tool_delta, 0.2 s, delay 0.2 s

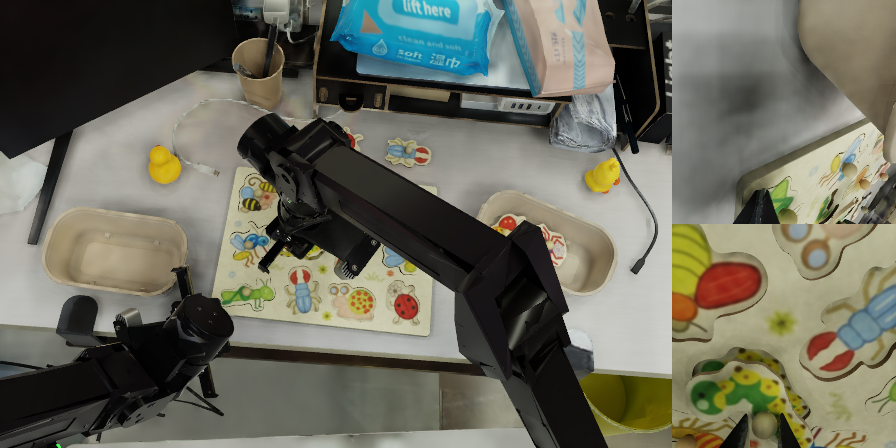R -36 814 336, -8 100 3, -58 -2 -82, 11. L -143 831 241, 16 76 62, -15 -61 78, 0. Camera 850, 2 91 40, 100 -2 0

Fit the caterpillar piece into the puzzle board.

R500499503501500500489 L507490501504502502500
